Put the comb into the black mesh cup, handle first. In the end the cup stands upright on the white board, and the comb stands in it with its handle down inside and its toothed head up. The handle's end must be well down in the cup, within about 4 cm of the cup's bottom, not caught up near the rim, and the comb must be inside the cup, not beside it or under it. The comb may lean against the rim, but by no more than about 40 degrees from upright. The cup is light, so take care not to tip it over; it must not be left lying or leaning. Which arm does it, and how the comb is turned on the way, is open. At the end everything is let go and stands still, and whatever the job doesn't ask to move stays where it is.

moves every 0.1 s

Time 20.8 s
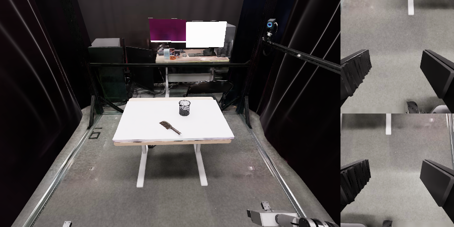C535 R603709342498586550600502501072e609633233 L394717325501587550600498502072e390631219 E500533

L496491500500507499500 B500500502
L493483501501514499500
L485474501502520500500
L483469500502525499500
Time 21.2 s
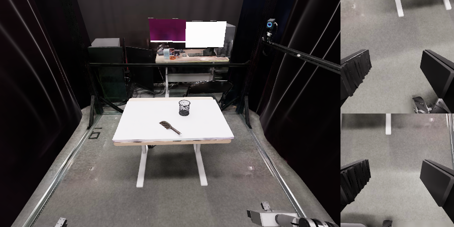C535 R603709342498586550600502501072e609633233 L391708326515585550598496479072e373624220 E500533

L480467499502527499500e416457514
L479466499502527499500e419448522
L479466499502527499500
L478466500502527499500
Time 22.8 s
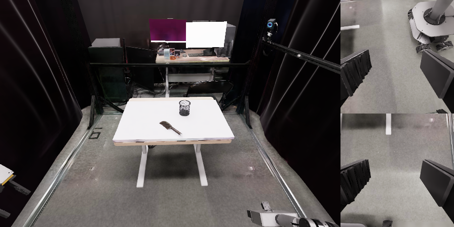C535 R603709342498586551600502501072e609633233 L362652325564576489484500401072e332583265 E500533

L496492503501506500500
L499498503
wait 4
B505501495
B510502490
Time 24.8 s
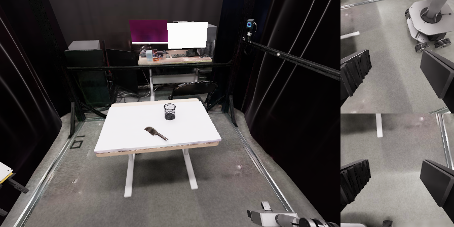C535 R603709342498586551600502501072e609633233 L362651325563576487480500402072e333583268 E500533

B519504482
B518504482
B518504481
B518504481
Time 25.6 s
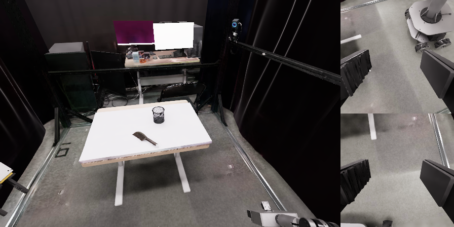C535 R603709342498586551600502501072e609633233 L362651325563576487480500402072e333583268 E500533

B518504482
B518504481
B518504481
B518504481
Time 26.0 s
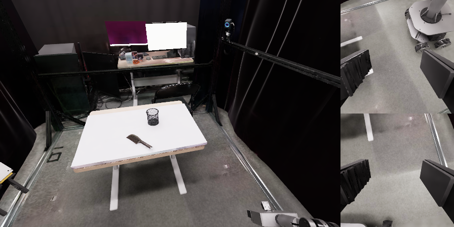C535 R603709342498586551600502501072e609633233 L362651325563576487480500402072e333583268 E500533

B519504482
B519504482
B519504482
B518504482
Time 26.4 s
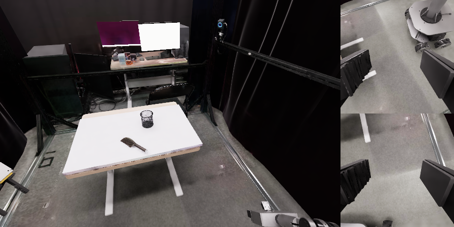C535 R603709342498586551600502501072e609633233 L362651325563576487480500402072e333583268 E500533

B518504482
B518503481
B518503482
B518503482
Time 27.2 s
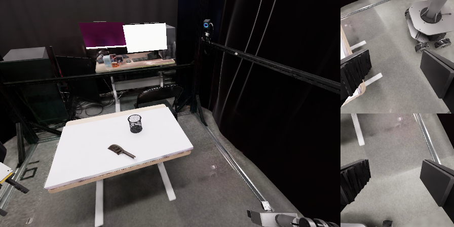C535 R603709342498586551600502501072e609633233 L362651325563576487480500402072e333583268 E500533

B518502482
B518503482
B518503482
B519503482
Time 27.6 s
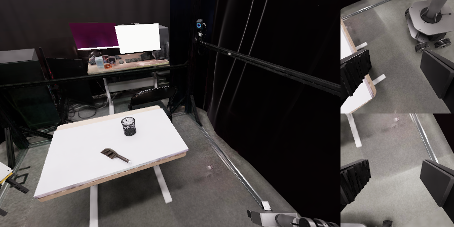C535 R603709342498586551600502501072e609633233 L362651325563576487480500402072e333583268 E500533

B519503482
B519502481
B519502481
B519502482
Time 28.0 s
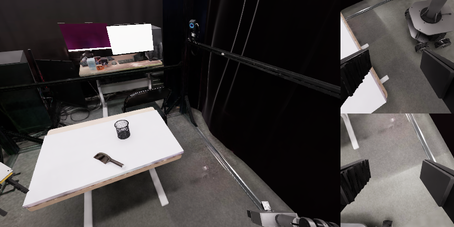C535 R603709342498586551600502501072e609633233 L362651325563576487480500402072e333583268 E500533

B518502482
B518503482
B518503482
B519503481
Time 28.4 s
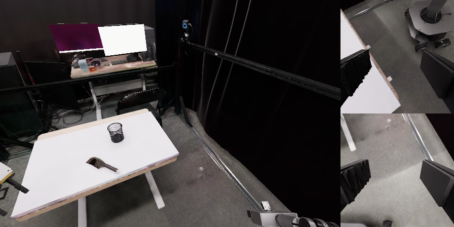C535 R603709342498586551600502501072e609633233 L362651325563576487480500402072e333583268 E500533

B519503482
B519503482
B519502482
B519502482
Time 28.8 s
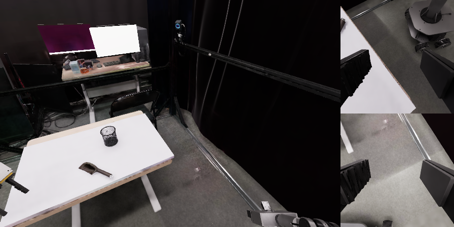C535 R603709342498586551600502501072e609633233 L361651325563576487480500402072e333583268 E500533

B519502481
B519503481
B518503481
B518503482
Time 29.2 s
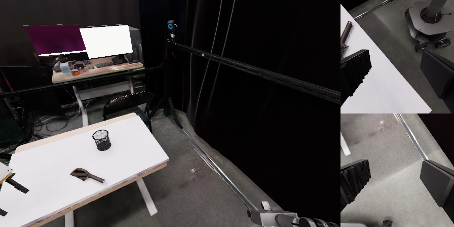C535 R603709342498586551600502501072e609633233 L361651325563576487480500402072e333583268 E500533

B518503482
B519502482
B519503482
B519502482
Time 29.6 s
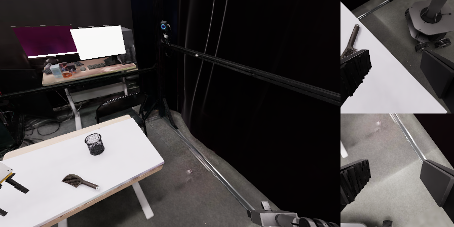C535 R603709342498586551600502501072e609633233 L361651325563576487480500402072e333583268 E500533

B519503482
B519503482
B519503482
B519503481
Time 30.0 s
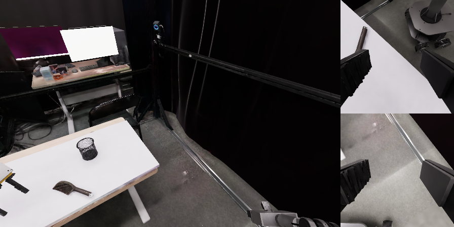C535 R603709342498586551600502501072e609633233 L361651325563576487480500402072e333583268 E500533

B519502481
B518502482
B518502482
B518503482
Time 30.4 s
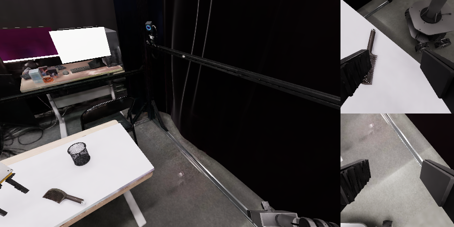C535 R603709342498586551600502501072e609633233 L361651325563576487480500402072e333583268 E500533

B519503482
B519503481
B519503481
B519503481
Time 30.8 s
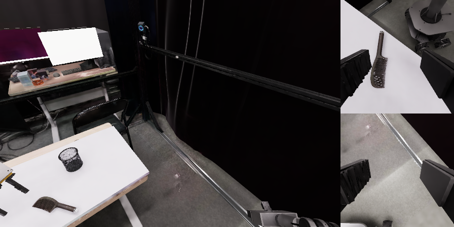C535 R603709342498586551600502501072e609633233 L361651325563576487480500402072e333583268 E500533

B519503482
B519503482
B519503482
B519503482
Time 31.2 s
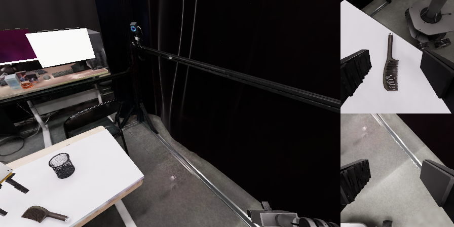C535 R603709342498586551600502501072e609633233 L361651325563576487480500402072e333583268 E500533

B519503482
B514502487
B509501492
hold
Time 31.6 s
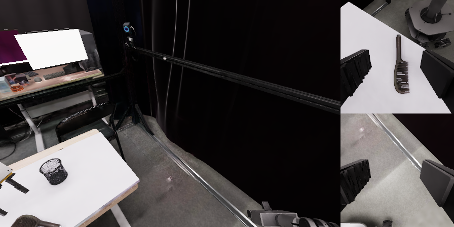C535 R603709342498586551600502501072e609633233 L361651325563576487480500402072e333583268 E500533

hold
hold
hold
hold
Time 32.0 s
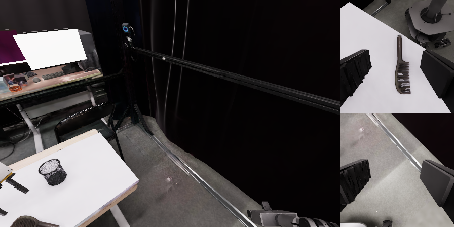C535 R603709342498586551600502501072e609633233 L361651325563576487480500402072e333583268 E500533

L500512498500500500476
L499522497500500500476
L502534494499499499492
L505542493
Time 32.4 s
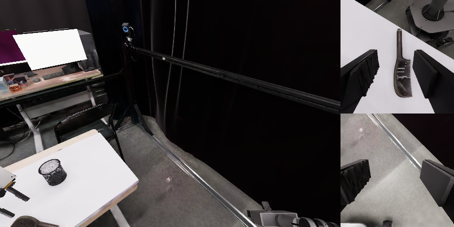C535 R603709342498586551600502501072e609633233 L361661324564576488481501402049e335587268 E500533

L510540493
L513535494
L513526495
L512518496
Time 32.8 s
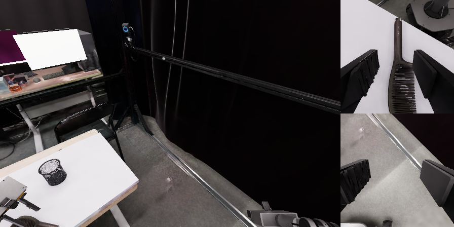C535 R603709342498586551600502501072e609633233 L366675322564576488482500402048e339594268 E500533

L507509498
L502502500
hold
hold
L503503499
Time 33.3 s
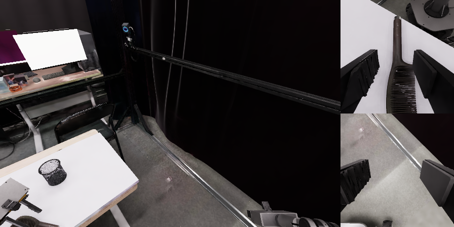C535 R603709342498586551600502501072e609633233 L367676322564576488482500402048e340595267 E500533

L506506498
L509510497501500500494
L511512497501500501494
L511512496500500501494
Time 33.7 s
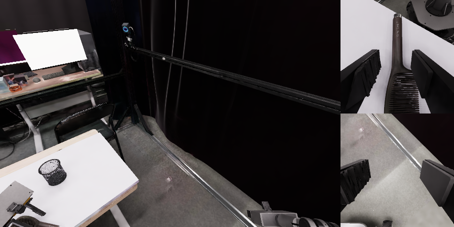C535 R603709342498586551600502501072e609633233 L371680321563577489482501402042e340597265 E500533

L510512497
L508509498
L506507499
L503504499500500500460
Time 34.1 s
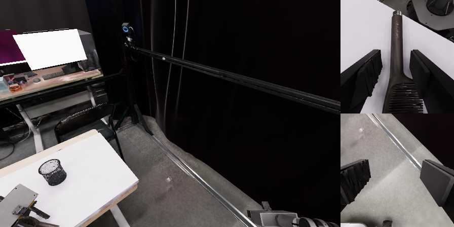C535 R603709342498586551600502501072e609633233 L374684320563577489482501402029e341599265 E500533

L501501499500500500460
L500500500500500500482
L500500500500500500482
L501500501500500500482
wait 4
L499486501501501504490
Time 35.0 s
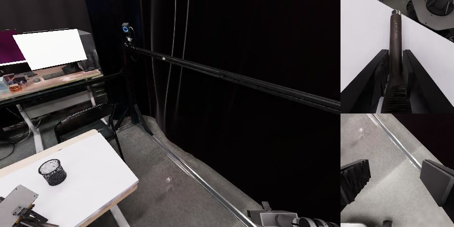C535 R603709342498586551600502501072e609633233 L374683320562578489481501402019e340598264 E500533

L499472502502501508490
L496458505505502518490
L494449508507503525490
L493447513507505527490
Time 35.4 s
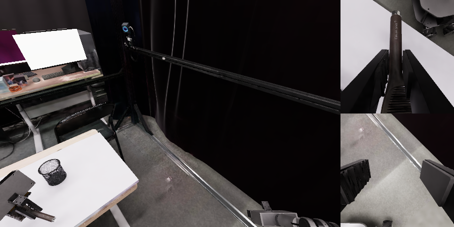C535 R603709342498586551600502501072e609633233 L373665323538592494479502402018e332585260 E500533

L492450520507504527490
L492452531508504527490
L491455538508504527490e513492540
L490461547509504527490e524505547
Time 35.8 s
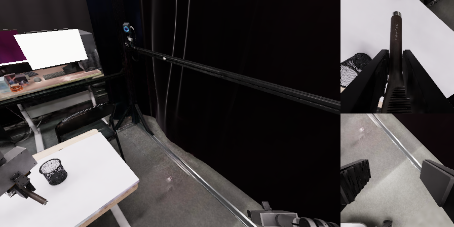C535 R603709342498586551600502501072e609633232 L367646335496600502473501404018e334576273 E500533

L492466552509504526490
L493474555509504525490
L492481558509504526490
L492490553507503524490
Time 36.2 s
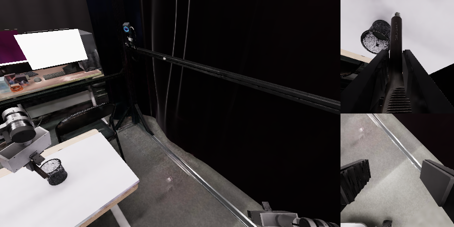C535 R603709341498586550600502501072e609633232 L362637357459590515468501405018e348580292 E500533

L493495548506503521490
L494499536505502516490
L497501526504501512490
L498501513502501507490
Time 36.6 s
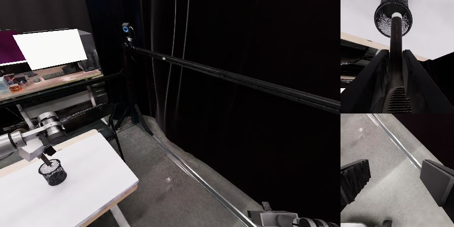C535 R603709341498586550600502501072e609633232 L360637371441578521466500406018e359582300 E500533

L500501503
hold
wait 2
L493501504
L485502507
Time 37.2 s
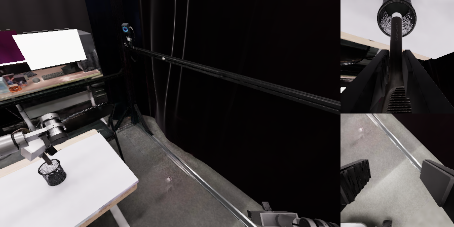C535 R603709341498586550600502501072e609633232 L358638373440577522465500406018e359583301 E500533

L483514507
L486527506
L491534502
L496535500
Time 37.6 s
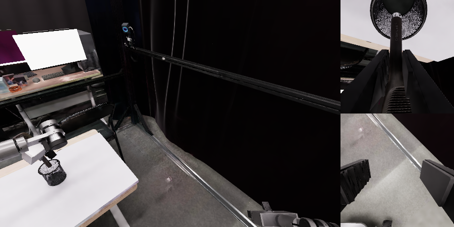C535 R603709341498586550600502501072e609633232 L353648375440577523465500406018e359585299 E500533

L499533499
L500531499
L500526499
L499521498
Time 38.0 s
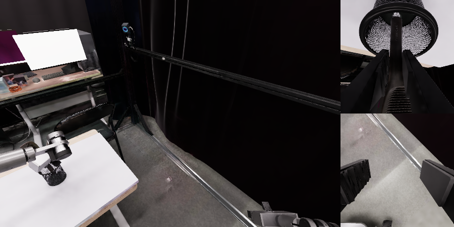C535 R603709341498586550600502501072e609633232 L353660375440577522465500406018e362589299 E500533

L499516499
L500512499
L500506500
hold
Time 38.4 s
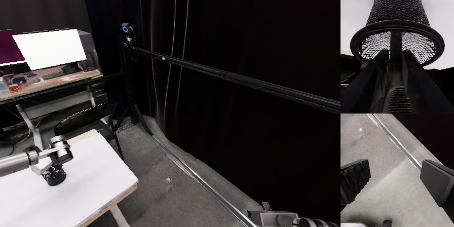C535 R603709341498586550600502501072e609633232 L353664375440577522465500406018e363591298 E500533

hold
hold
hold
L501501500500499500514
L501501500500499500512
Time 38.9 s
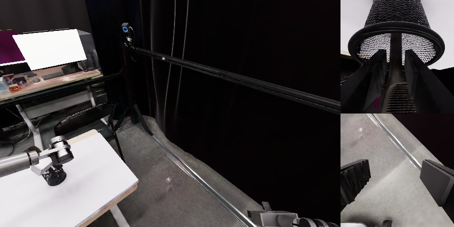C535 R603709341498586550600502501072e609633232 L353665375440577522466500406028e363591298 E500533

L507492497
L513483495
L521474494
L526468492
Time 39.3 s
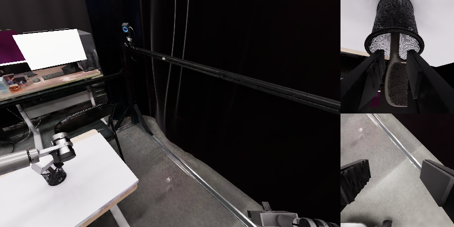C535 R603709341498586550600502501072e609633232 L359657372439577521466499406030e363590299 E500533

L527468493500500500515
L525471494500500500515
L520477495500500499513
L515483496500500499509
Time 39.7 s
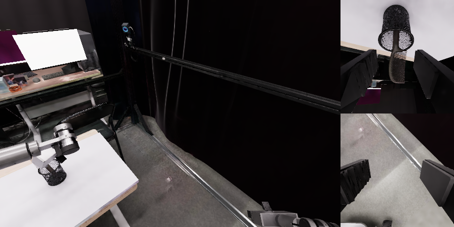C535 R603709341498586550600502501072e609633232 L367645369439577521466499406053e364587302 E500533

L508491498
L503498500
hold
hold
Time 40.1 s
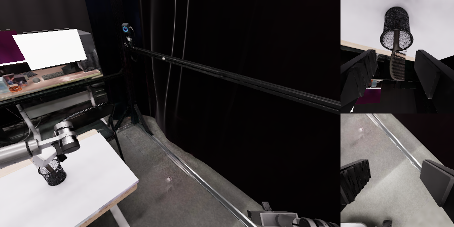C535 R603709341498586550600502501072e609633232 L369644369439577521466499406054e365587302 E500533

hold
hold
hold
hold
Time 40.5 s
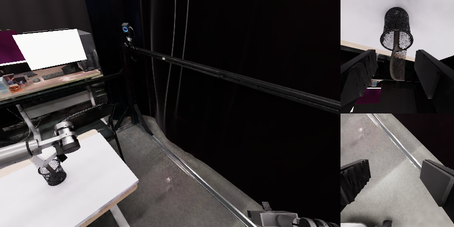C535 R603709341498586550600502501072e609633232 L369644369440577521466499406054e365587302 E500533

hold
hold
hold
hold
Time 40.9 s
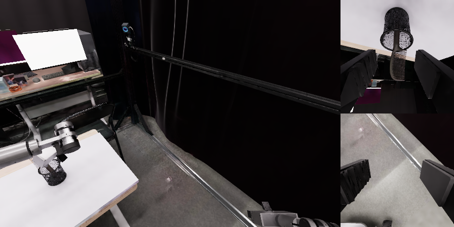C535 R603709341498586550600502501072e609633232 L369644369440577521466499406054e365587302 E500533

hold
hold
hold
hold
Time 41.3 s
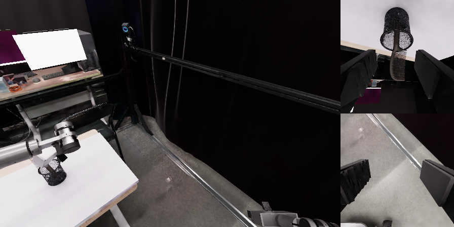C535 R603709341498586550600502501072e609633232 L369644369440577521466499406054e365587302 E500533

done
